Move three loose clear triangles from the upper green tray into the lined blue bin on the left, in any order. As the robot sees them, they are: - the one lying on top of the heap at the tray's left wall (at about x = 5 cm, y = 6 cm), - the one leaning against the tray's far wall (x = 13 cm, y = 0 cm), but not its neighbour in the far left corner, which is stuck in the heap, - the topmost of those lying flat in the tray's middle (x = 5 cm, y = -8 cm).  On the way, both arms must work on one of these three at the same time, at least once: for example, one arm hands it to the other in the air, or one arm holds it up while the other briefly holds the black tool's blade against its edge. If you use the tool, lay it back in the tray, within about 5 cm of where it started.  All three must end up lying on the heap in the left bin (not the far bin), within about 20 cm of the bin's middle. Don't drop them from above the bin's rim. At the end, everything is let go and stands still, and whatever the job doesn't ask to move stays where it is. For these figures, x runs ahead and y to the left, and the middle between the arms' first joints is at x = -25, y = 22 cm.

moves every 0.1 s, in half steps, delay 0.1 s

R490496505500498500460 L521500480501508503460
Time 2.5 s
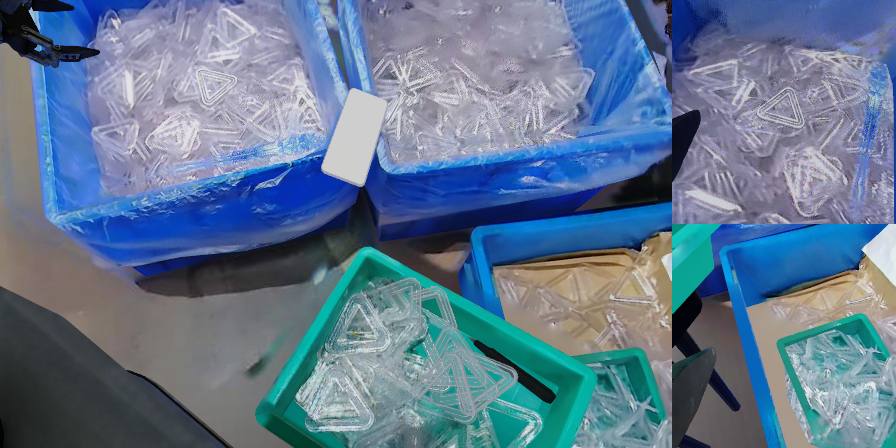C568 R592674225510558581599498488102e500644138 L404670404569558543554499416102e304637294

R479492511497496501460 L543498460500518504460
R473490514497494501460e496468491 L556496450499524506460e498464522
R475490515497492501460e496460488 L554496453500522507460e498458522
R474494512497492501466 L553498450500522507469
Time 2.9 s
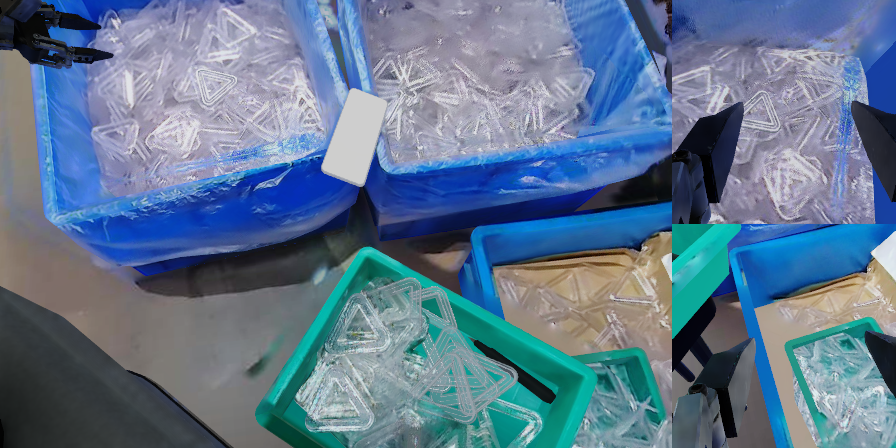C568 R588672227507559581600499492050e499641137 L413670396572561534542501409047e305633297

R475492515498494499478 L554498449500522504483
R473492514497494501491e495470492 L553498450501522505495
R473490514497494501500e496462491 L553498450500522507500e505472534
R476492513496494500500 L556496450499522506500e508468537
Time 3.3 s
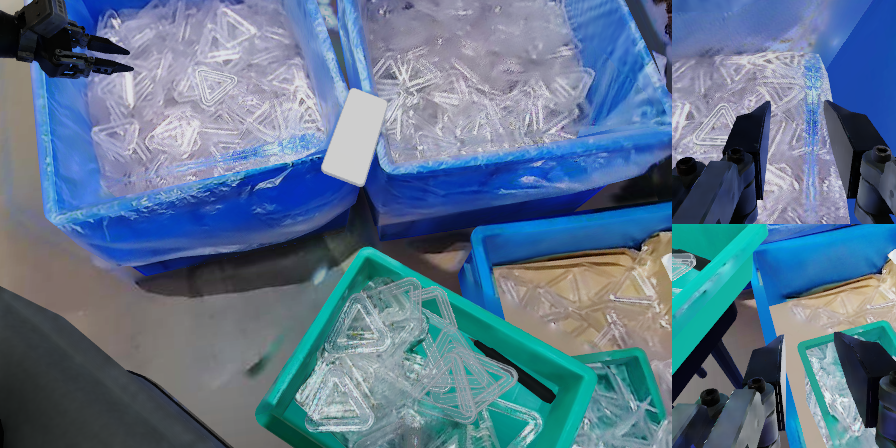C568 R584670229504559580600499495029e498637136 L423670387574563524529503404030e305630302

R475492515497492501500 L553498450499522506500
R473492514497492501500 L553498450501522505500
R475492515497494501500e496466495 L553498450501522505500
R475492515497494501500e496460495 L552498448499524506500
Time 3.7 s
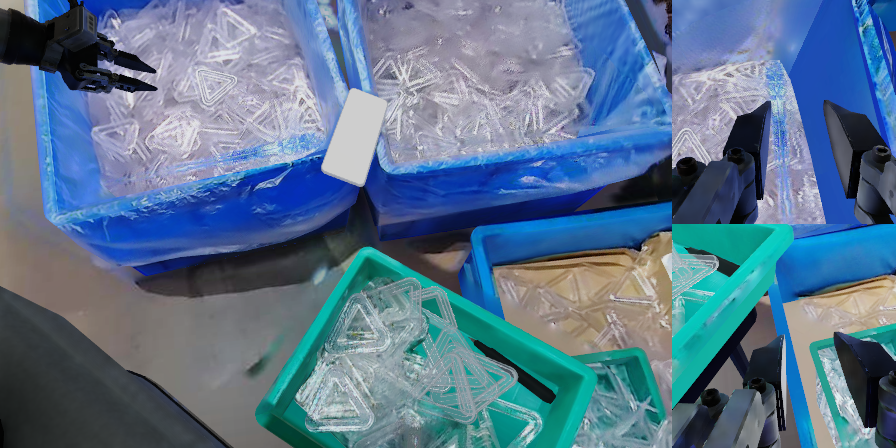C568 R579668233500561580600499500028e498633135 L435669376573567511512503401030e308626312

R474498512496494500500 L553498450499522506500
R474496517497492501500 L551496454501522505500
R474496517497494501500 L550496451501522505500
R474496517497494501500e499470497 L552496452501522505500
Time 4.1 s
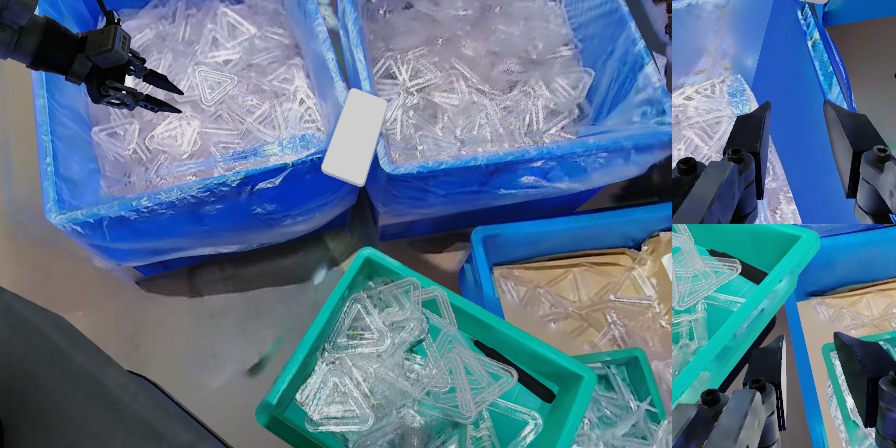C568 R574667235497562578600500504028e498628134 L446669366571570499496503400030e313624322

R474496517497494501500e498466496 L553496450501522505500
R473502514496494500500 L552496452499522506500
R474500517496492500500 L552494452499522506500
R474500517497494501500 L552494456501520505500
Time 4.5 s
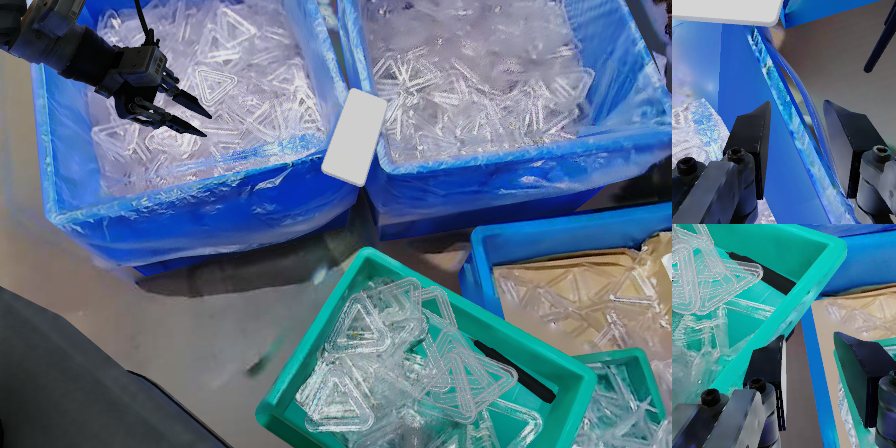C568 R569666238493564577600500509028e498624134 L457669355567573488479502402030e321622334

R474500517497494501500e502480501 L550494455501522505500
R473502519496494500500e502478501 L551496454501522505500
R475504518496494500500 L551496458501520505500
R474504520497494501500 L547498456501520505500
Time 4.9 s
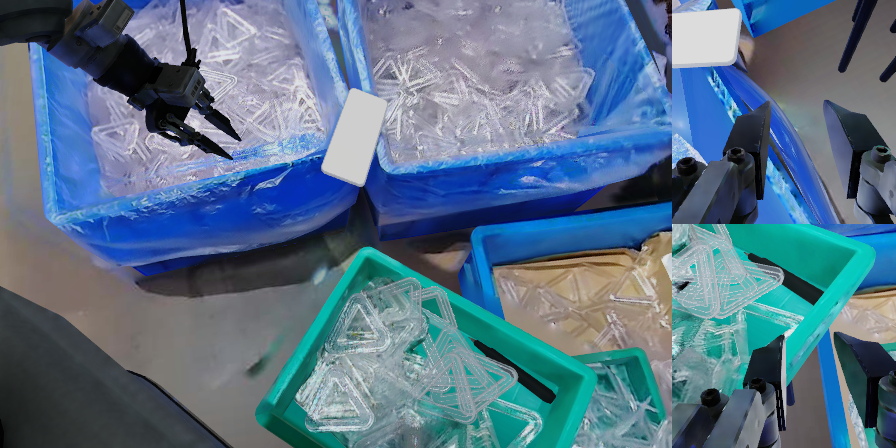C568 R564666241491565575599500512028e498622134 L467668346562576479466502406030e330620345

R475506518496494500500 L547498456502520504500
R474506520496494500500 L547498453502520504500
R474506520496494500500 L548498452502520504500
R475506518496494500500 L548498452504520505500e572452536
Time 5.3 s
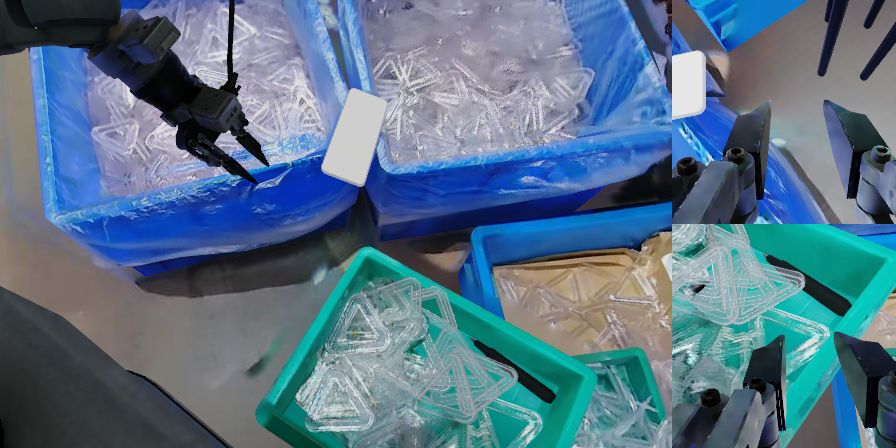C568 R559667245487567573599501516028e499621134 L478668335555578470450502413030e345613355

R475508518496494500500 L547500453504520505500e575442531
R475508518496494500500 L545500457506520506500
R475508518496494500500 L546502455507518504500
R477508519496494500500 L544500450505518503500
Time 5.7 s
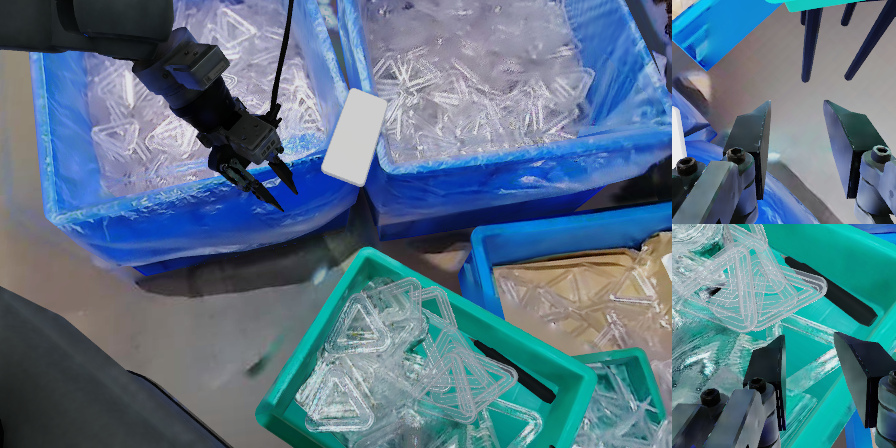C568 R555669249485569570598502520028e501621135 L487668324547581466438503422030e361604361

R477508519496494500500 L543500449505520503500e579440508
R475508518496494500500 L543502449508520502500e580428499
R475508518496494500500 L541504455511518502500
R475508518496494500500 L540504449509518501500
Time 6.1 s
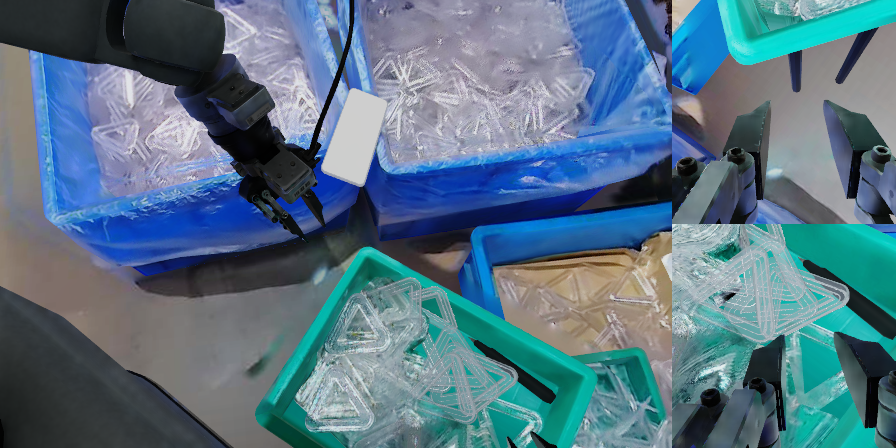C568 R551670252482571568597502523028e502620136 L495668314541584463428505430030e375595362

R475508518496494500500 L543504449509518501500e581446486
R485504510 L526502469504510500500e552442480
R488504509498496499500 L521502480506508501500
R487506511 L524504475506510501500
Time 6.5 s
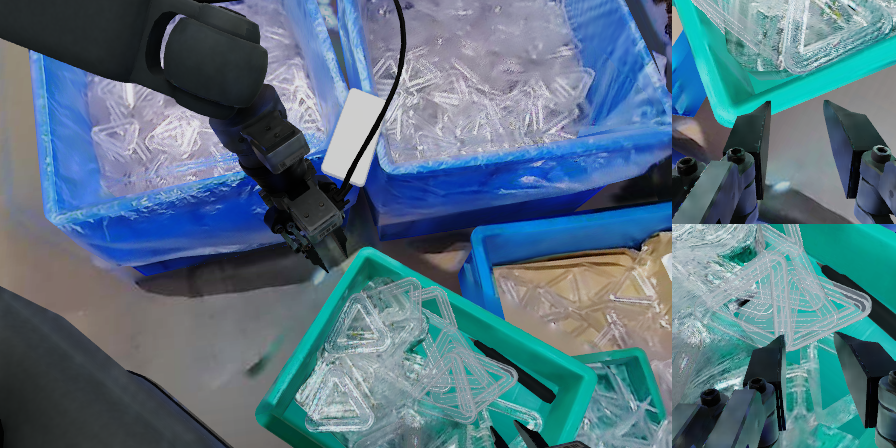C568 R547671254480572566597503526028e504620136 L501669304536585463421507439030e389586360

R484506511497496501500 L527502467506512501500e554456476
R489504507 L516498484504506500500e530454474
R490504505 L513500494505504499500
R490504505498498499500 L513502489503504499500
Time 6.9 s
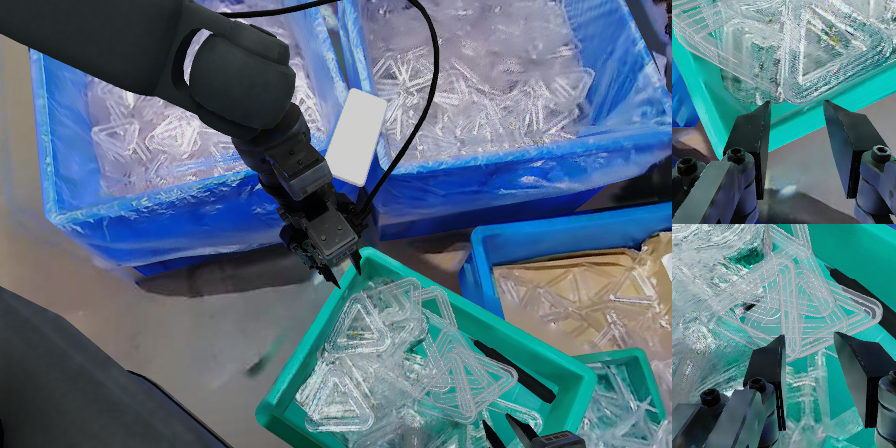C568 R545672256479573565596503527028e506620137 L505670299533587464417508444030e398579356

R490504505 L515502483503506499500e528470477
R492502505 L513498487e525464473
R495502504497498501500 L509500496504502500500
R495502504 L509500496503502502500
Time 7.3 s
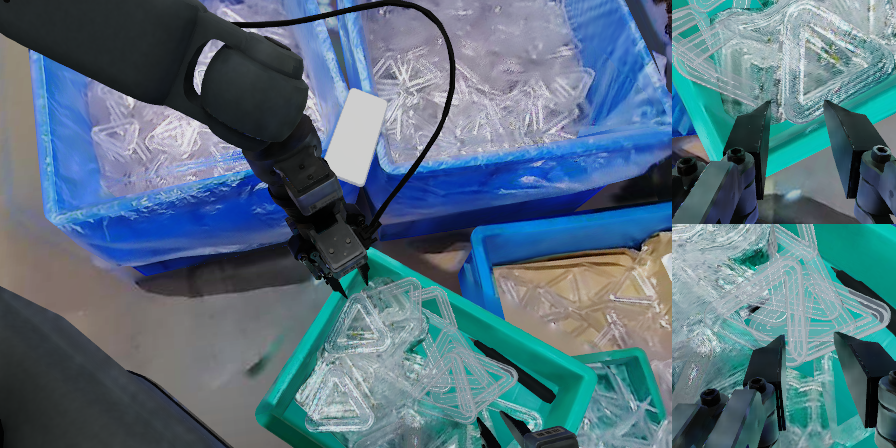C568 R544672257479574564596503528028e506620137 L507670296532587464416509447030e402574353

R495502504 L510500492502504501500
R496502502 L510498492
R493502503 L508498491501504498500e513478482
R496502502 L504500493e510478483
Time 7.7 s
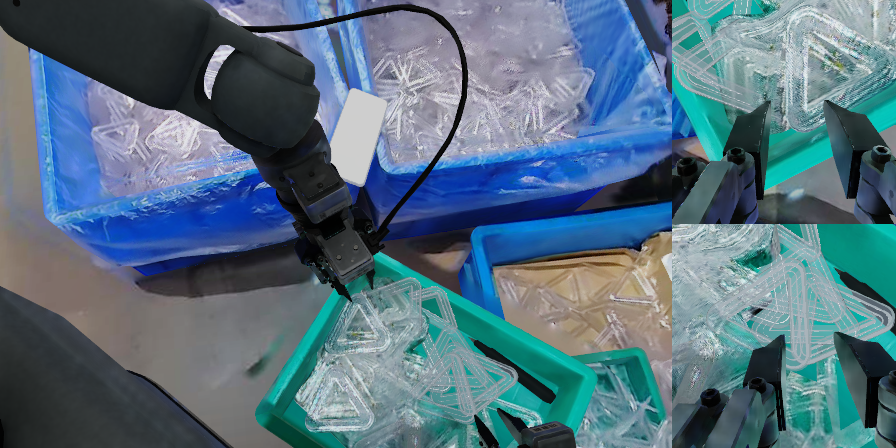C568 R543672258479574564596503529028e507620137 L509670293531588463414509450030e405573351

L502500504
hold
hold
hold
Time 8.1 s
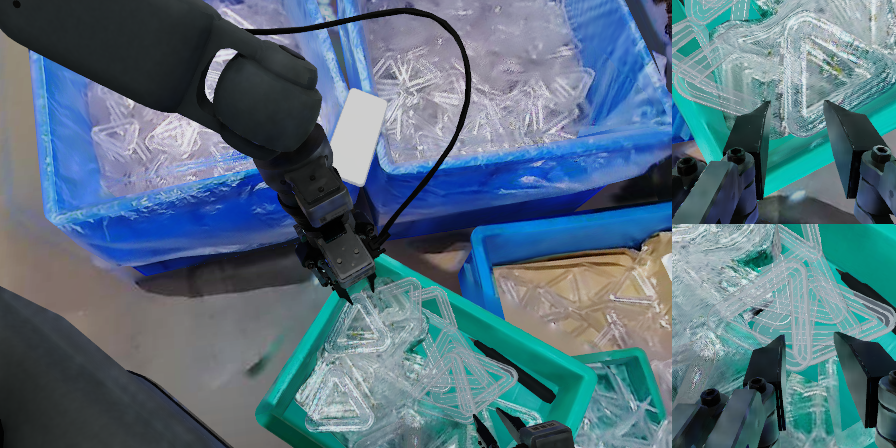C568 R543672258479574564596503529028e507620137 L509670294531588464414510450030e406571350

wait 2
R492516516499500497500 L509514489
R486530531498500496500 L515526479
R481522524 L507522481
R486518520499500497500 L507516485501500498500
R492518521 L509518485
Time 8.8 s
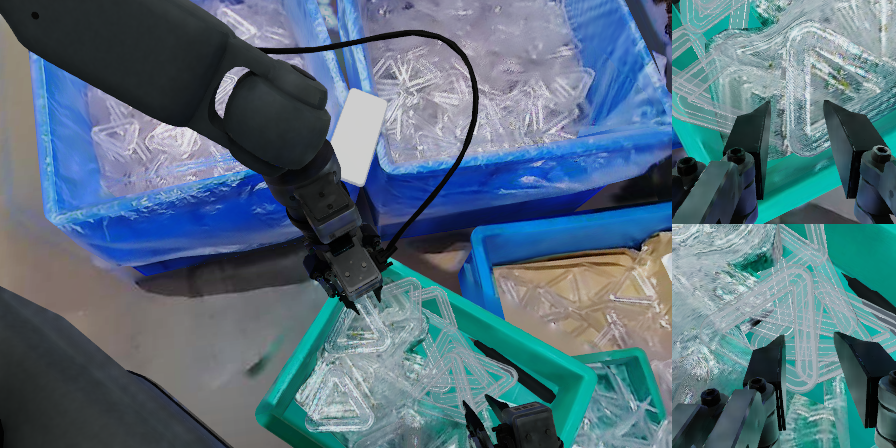C568 R541677263481575563596501528028e510620139 L512674291533588465415512449030e410572350

R485518521499500497500 L502520480
R490514517 L502516485
R491508511 L502510489
R497508505 L501510494
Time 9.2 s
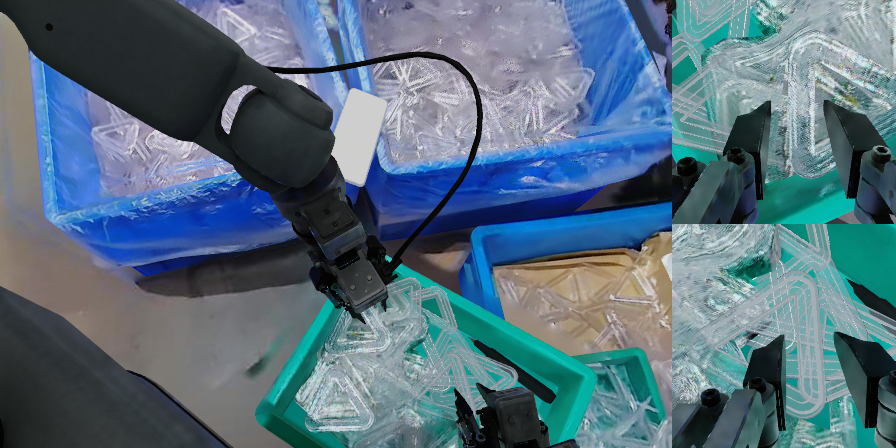C568 R539680266482576563596500527028e512620139 L513677289532588465414512450030e413573350

R501510503 L502512497
R498510503 L501514498
R499512502 L501514498
R499508502 L501508498
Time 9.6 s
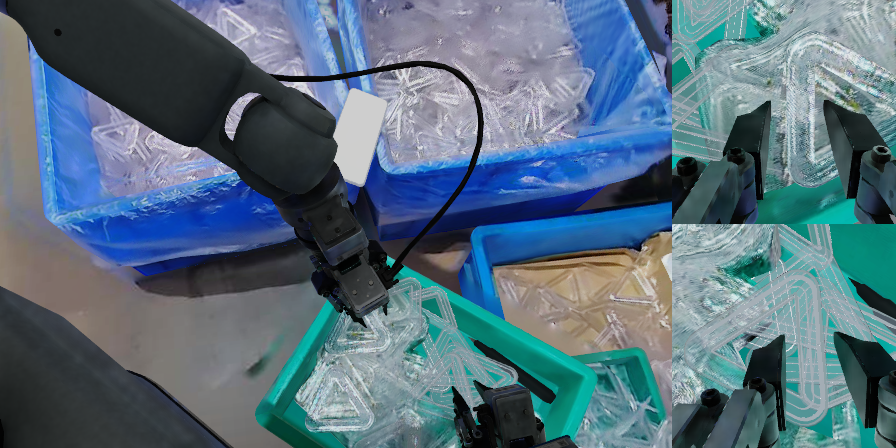C568 R539682267482576563596500527028e512620140 L514679288532588465414511450030e414574350

R500508500 L501508498
R500510500 L501510498
R500508500498500499472 L500510500498500499470
R500502500498500499472 L498504499498500499470
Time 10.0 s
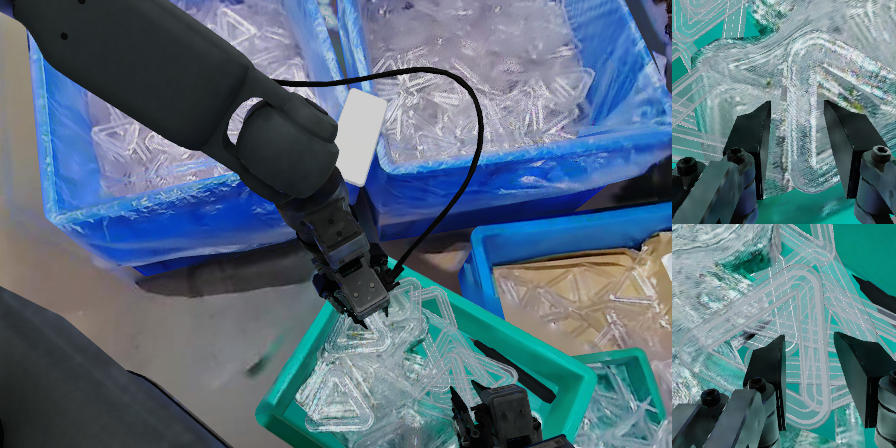C568 R539684267482576563596500527023e513620140 L514680288533588465414512450024e415575350

R500500500499498497483 L497502501500500500482
R502500501501498498486 L498502499500500500485
R500500500500500500486 L498502499500500500485
R501500498500500500486 L498502499500500500485
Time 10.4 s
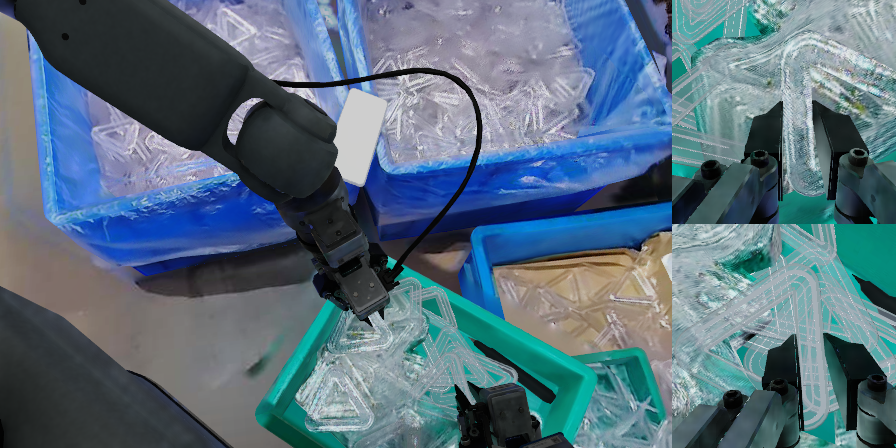C568 R539684267482576563596499528015e513620140 L514681288533588465414512450016e415575350

hold
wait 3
R503490499 L498476499
R503478499 L499450497
R504460500 L499436506
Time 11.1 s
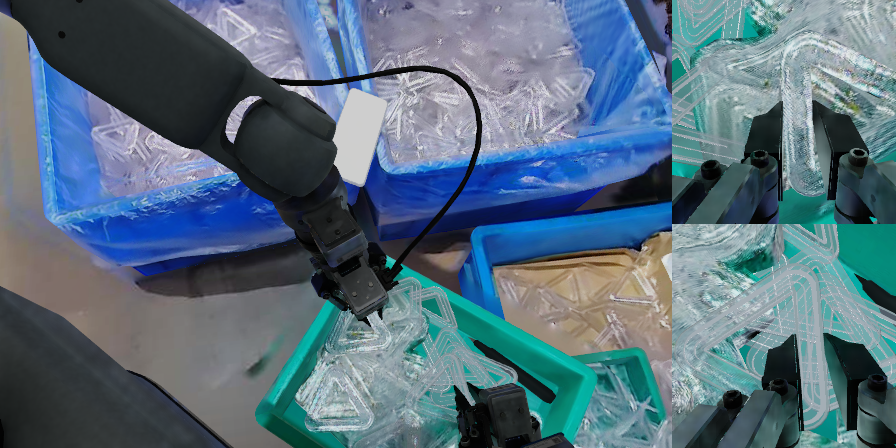C568 R539683267482576562596500528016e513620140 L514678287532588464414511450016e414574350

R504448500 L495436516
R504446509503500502490 L481456535500496500490
R501448517508500507490 L468474549502494501490
R495456527510500511490 L459488557
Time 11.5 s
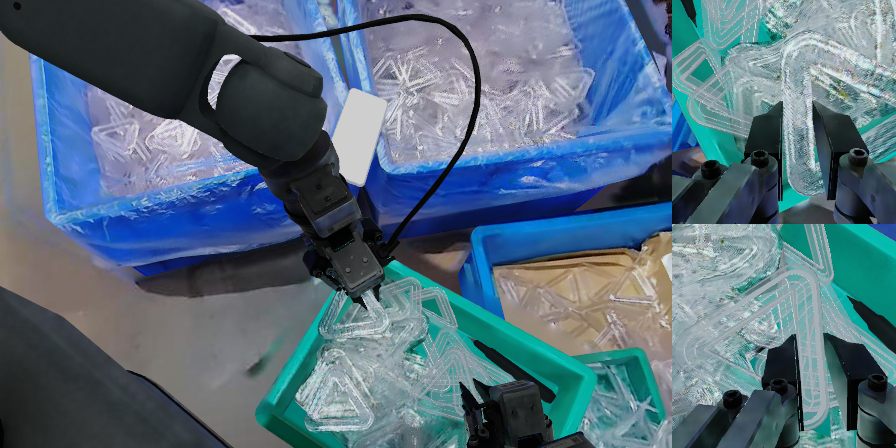C568 R538672268479574564596502529016e514621141 L510667294533588465415511448016e404570349

R492462533512500514490 L455490555501496503490
R490466536513498517490e522490513 L457492556e441488497
R492472537513498517490e524488514 L455494555499496502490e442488496
R491474534512498519490 L456496558501494503490
